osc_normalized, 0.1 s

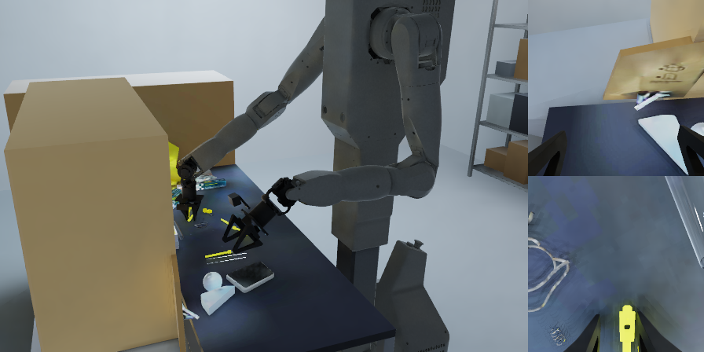R 556 -383 12, -2 -1 -100, 85 -53 -1, 28. L 603 279 224, 80 5 -59, -4 -99 -14, 89. Base. Camera 985 1445 869, -36 -87 -34, -92 38 0

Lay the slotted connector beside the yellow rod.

[0.008, -0.002, 0.001, -0.001, -0.006, -0.002, 0.36, 0.000, 0.000, 0.000, 0.000, 0.000, 0.000, -0.98, 0.000, 0.000, 0.000]
